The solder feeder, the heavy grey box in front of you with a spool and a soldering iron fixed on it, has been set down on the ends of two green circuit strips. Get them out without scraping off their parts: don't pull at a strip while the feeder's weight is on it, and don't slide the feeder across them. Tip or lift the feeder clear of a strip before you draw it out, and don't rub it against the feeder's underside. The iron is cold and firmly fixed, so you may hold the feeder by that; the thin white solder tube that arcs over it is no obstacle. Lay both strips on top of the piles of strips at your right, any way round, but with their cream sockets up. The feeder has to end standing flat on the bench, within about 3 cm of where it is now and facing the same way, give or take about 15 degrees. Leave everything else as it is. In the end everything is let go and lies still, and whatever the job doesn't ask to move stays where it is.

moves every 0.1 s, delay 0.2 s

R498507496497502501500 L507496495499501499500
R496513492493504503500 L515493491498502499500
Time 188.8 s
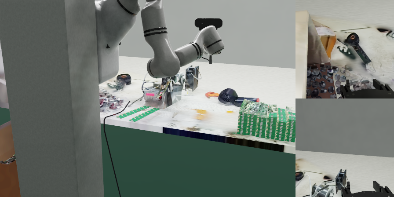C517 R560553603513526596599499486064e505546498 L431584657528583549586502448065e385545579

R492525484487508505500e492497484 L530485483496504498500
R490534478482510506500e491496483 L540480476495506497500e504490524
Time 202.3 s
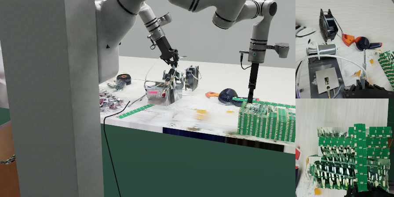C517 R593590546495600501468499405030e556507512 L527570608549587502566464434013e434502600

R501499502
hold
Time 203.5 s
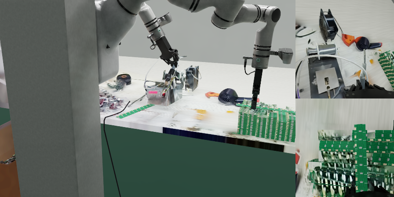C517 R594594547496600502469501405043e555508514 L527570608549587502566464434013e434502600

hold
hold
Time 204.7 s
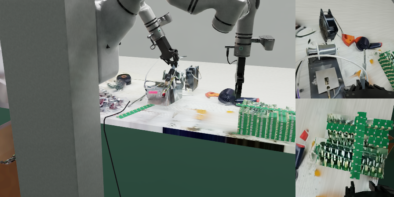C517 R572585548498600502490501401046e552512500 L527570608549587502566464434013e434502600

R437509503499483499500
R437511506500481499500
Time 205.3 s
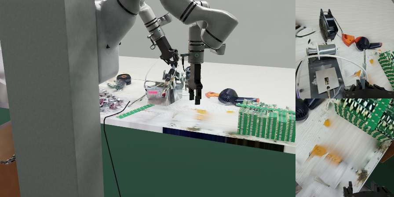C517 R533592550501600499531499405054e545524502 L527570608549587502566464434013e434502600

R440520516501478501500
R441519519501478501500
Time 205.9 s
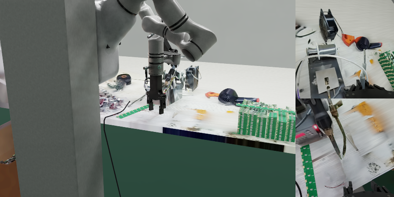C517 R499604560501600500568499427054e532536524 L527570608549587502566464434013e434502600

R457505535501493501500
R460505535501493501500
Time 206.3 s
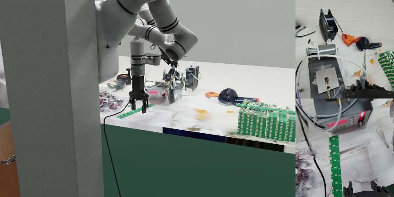C517 R482607574500600500575500434054e520537540 L527570608549587502566464434013e434502600

R486509523e494486524
R498505513
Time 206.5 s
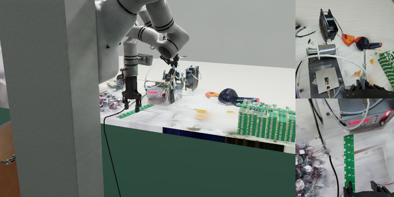C517 R476609580500600500577500436054e516535546 L527570608549587502566464434013e434502600

R500501505
hold
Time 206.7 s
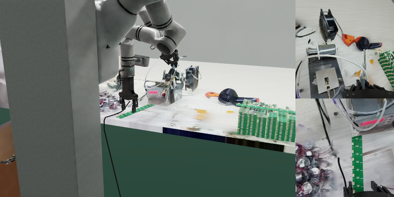C517 R476610583500600500577500436054e515534549 L527570608549587502566464434013e434502600

hold
R499505501501499501488
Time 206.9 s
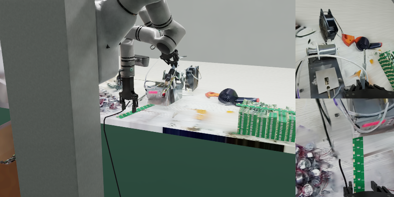C517 R476610583501600500577500436054e515534549 L527570608549587502566464434013e434502600

R499510502501499502488
R501509502500500501493
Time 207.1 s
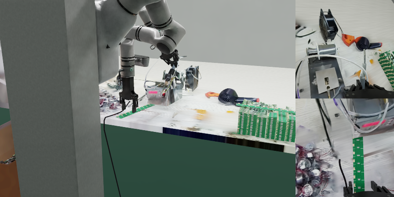C517 R475611583500600501578501437050e515534549 L527570608549587502566464434013e434502600

R503506501e507493506
R502505501e508491508
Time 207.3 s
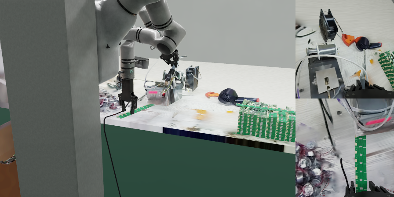C517 R475613584499600501578501437043e516534549 L527570608549587502566464434013e434502600

R503503502
R502502502
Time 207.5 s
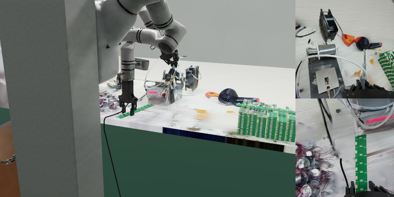C517 R475614583499600500578501437043e517533550 L527570608549587502566464434013e434502600

R501502501
Re504494505
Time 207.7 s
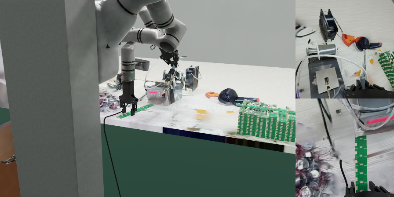C517 R475614584499600501578501437043e517532550 L527570608549587502566464434013e434502600

Re504494504
hold
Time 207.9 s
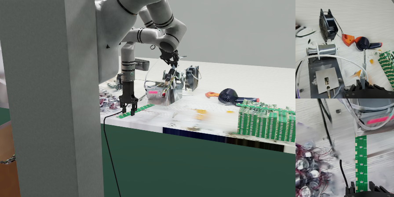C517 R475615584499600501578501437043e517531551 L527570608549587502566464434013e434502600

hold
hold
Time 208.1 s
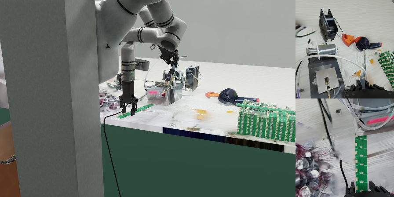C517 R475615584499600500578501437043e518531552 L527570608549587502566464434013e434502600

R501501501501500500468
R501501501501500500468
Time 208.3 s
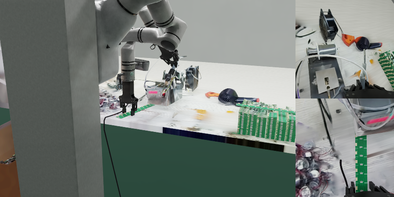C517 R475615584499600500578501437043e518531552 L527570608549587502566464434013e434502600

R500501501500501500479
R500500501500501500481
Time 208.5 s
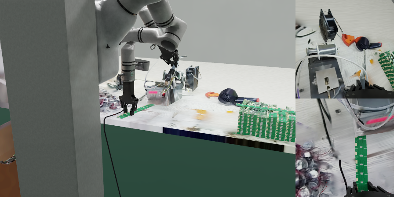C517 R475615583499600501578501438030e518531551 L527570608549587502566464434013e434502600

R500500501500500500481
R500500501500500500481
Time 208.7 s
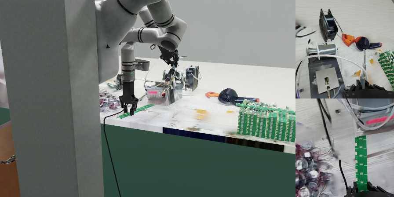C517 R475615583499600501578501437030e518531552 L527570608549587502566464434013e434502600

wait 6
R496499497
R492497492
R486497484
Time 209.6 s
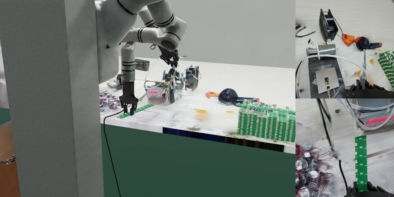C517 R475615583500600501578501437030e518531552 L527570608549587502566464434013e434502600

R483499479
R487499478500501501490e502500499
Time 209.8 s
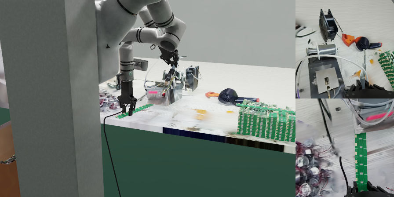C517 R473614580500600501578501437030e517532551 L527570608549587502566464434013e434502600

R494498479500502501490e507498499
R519496480500506500490
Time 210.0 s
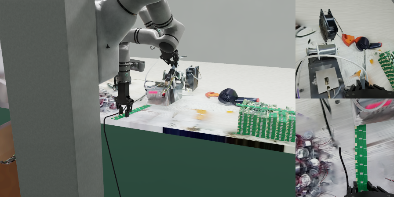C517 R469614575499600500577501436030e517532550 L527570608549587502566464434013e434502600

R536494479500511499490 Le498494504
R550494477500513498490 Le498493504
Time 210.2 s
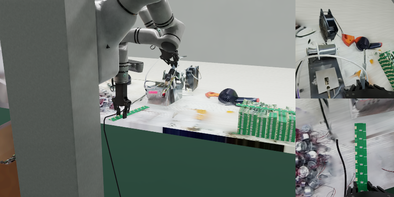C517 R470613571497600501575502434030e520532548 L527570608549587502566464434013e434501601

R549494475500513499490
R551492475499514499490
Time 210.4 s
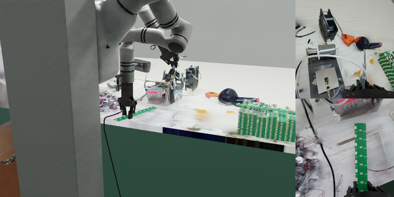C517 R479611566498600501569502428030e527532542 L527570608550587502566464434013e434501601

R550488477499514499490
R552480480500517499490
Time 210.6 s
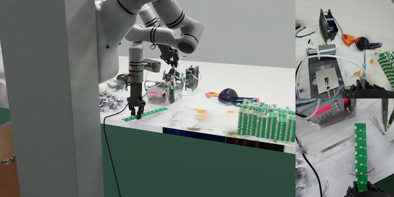C517 R488610561498600501562501421030e535530535 L527570608550587502566464434013e434500601

R554474481500520499490e530481453
R556468482499521499490e526476454 L499501498
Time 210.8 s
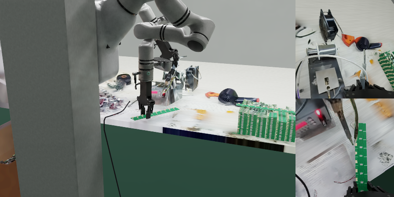C517 R498606557498600501552502415030e542527526 L527570608550587502566464434013e434500601

R555465482499520499490 L499502497501500500490
R556465484499520499490 L499503496502500499490
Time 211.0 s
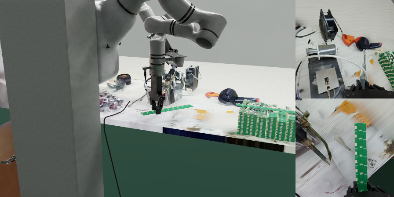C517 R509599554498600501538502408030e548521517 L527570608549587502566464434013e434500601

R556466483499520499490 L499504495503500499490e495498505
R557472483499520499490 L499504495503500499490e496497505
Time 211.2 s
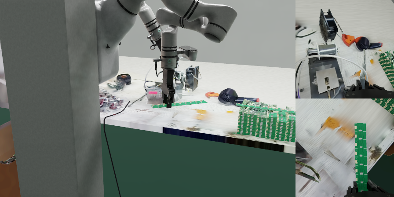C517 R519592551498600501525502403030e552514509 L527570607550587504566465433013e433500602

R559478482499520499490e502470460 L499504495503501499490
R560486482499519500490e497478464 L499504495503501499490
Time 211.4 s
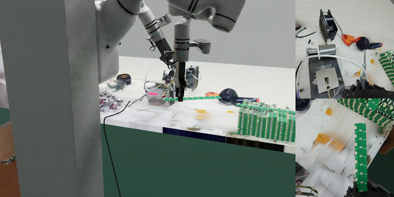C517 R531586549498600502511502401030e554507500 L526571606550586506566466433013e432500603

R559492481499517502490 L499504495503500499490
R561498481499517502490 L499504496
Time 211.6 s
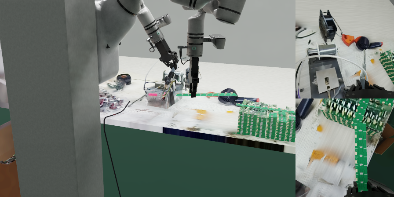C517 R543582545499600501498501400030e554502493 L526572605551586507565467432013e432500603

R563501482499517502490 L499505496502500499490
R559505484500516502490 L499506496
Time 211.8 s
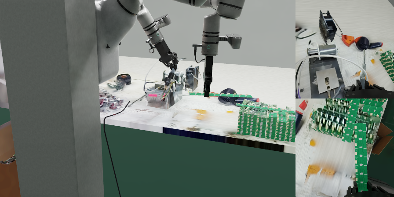C517 R556582542497600501487501401030e553499489 L526572605551585509565468431013e431501603

R557506486501516502490 L498506496501501500490e500496501
R548510489501509501490 L498506496e500495501
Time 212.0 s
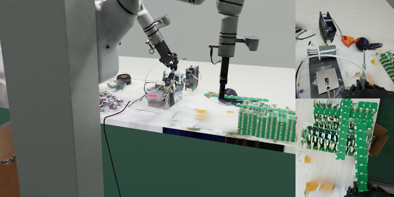C517 R568583538495600501476500403030e553498488 L526572604552584511565468431013e431501604

R542514493 L496507496
R531514495 L496507496
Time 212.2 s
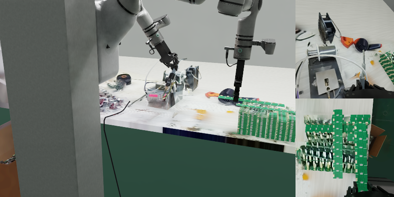C517 R579585534495600502468500405030e554498490 L527572604554584511564468430013e431500604

R524511496 L496507496
R511506500 L496507497
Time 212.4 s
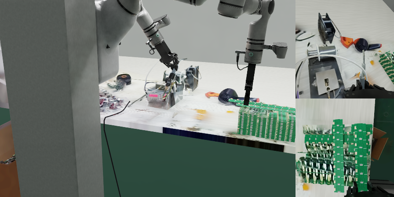C517 R586588532495600502468500405030e555500493 L527572604554584511564468430013e431500604

R503502502 L496507497
R500500502 L496506497
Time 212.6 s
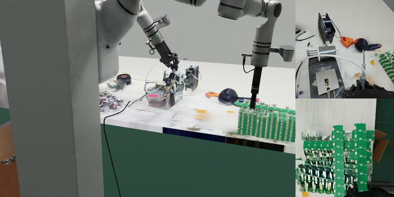C517 R589590532495600502468501405030e555500495 L527572604554584511564468430013e431500604

L496506497
L496506497
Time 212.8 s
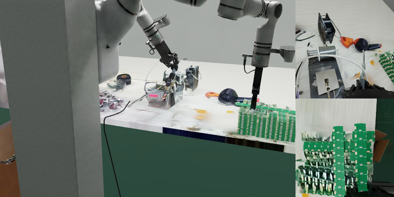C517 R589590532495600502468501405030e555500495 L527572604554584511564468430013e431500604

L496506497
L496506497
L496506497
R500506501 L496506497500500502514
R499512501499499500490 L496506497500500502513
R499509500499499500514 L496506497500500502533
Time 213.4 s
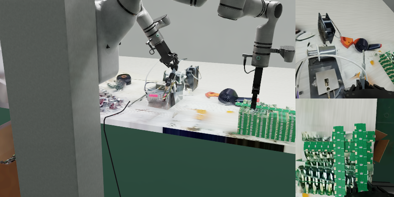C517 R590590533495600503468501405030e555501496 L527572604554584511564468430014e431500604

R500503501500500500514 L496505500500499501525
R501500500500500499511 L497504500500499501515
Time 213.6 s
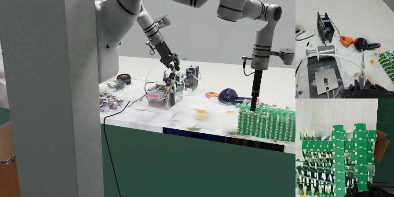C517 R589593533494600502469500405032e555502496 L527573603553584511564469430032e431500604

L497503501
L498502501
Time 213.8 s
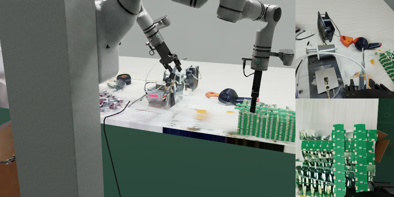C517 R589593533495600502469500405043e555502496 L526573603553584511564469430046e431500604

hold
hold
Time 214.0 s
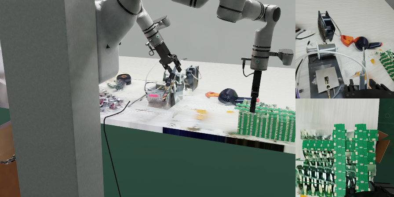C517 R589593533495600502469500405043e555502496 L526573603553584511565469430047e431500604

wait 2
R500488501 L495491499
R500477501 L490483497
R502463500 L485476502
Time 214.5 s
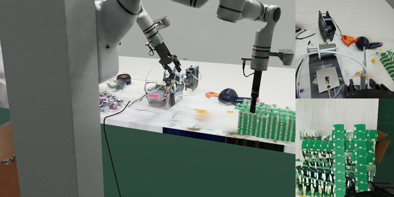C517 R589591533495600502469500405043e555501496 L525573602552585511565469430047e430500604

R501455499 L481474504
R502459499 L474476512
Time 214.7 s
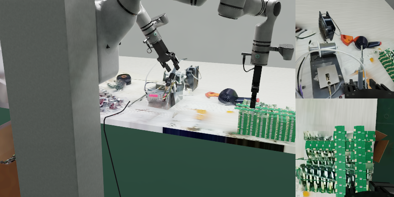C517 R589585533495600502469500405043e556497495 L522568601552585511564469430047e428498607

R501468499 L469479518
R500483499 L471484521
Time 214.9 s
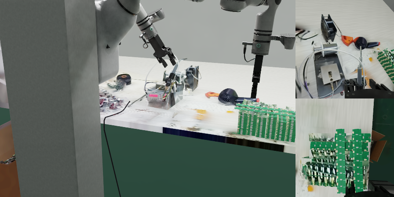C517 R589576533495600502469500405043e556493494 L517564602552585511564469429047e424495610

R500494500 L477487517
L488493509
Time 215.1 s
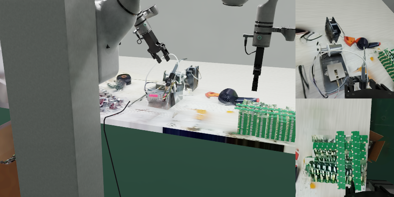C517 R589572533496600502469500405043e557491494 L511560606552585511564469430047e418494614

L497497504
hold
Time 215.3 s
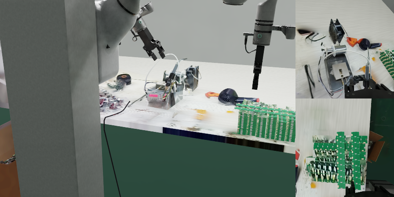C517 R589572533496600502469500405043e557491494 L508559609552585511565469430047e416493615

hold
hold
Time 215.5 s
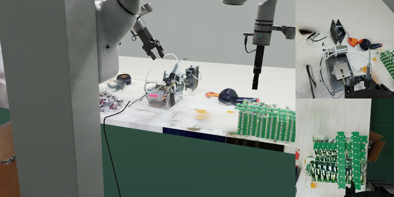C517 R589572533495600502469500405043e557491494 L508559609552585511565469430047e415493616

hold
hold
